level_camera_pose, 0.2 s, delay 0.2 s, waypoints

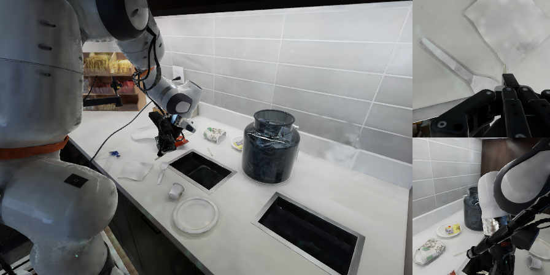R -211 499 754, -49 87 -8, -56 -24 79, 2. Camera 570, -1 49 87, 100 1 0
R447625438451587492444476579002

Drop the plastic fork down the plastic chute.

R480629432476597502412477542000
